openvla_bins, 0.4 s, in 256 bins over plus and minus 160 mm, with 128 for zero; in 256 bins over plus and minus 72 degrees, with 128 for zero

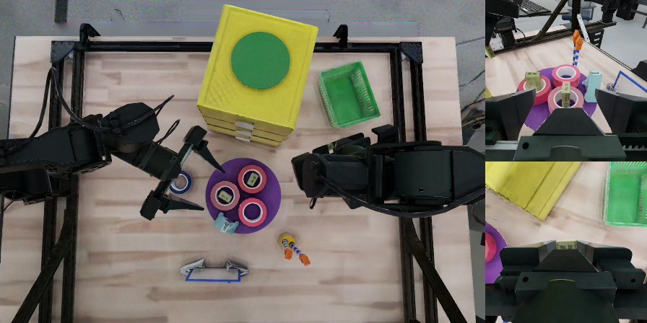R 169 -27 530, -14 -27 95, 94 -33 4, 25. L -66 53 517, 80 50 33, -50 86 -9, 78. Camera 699, 2 -8 -100

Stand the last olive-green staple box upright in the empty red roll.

68 168 111 128 128 120 37 128 128 128 128 128 128 255
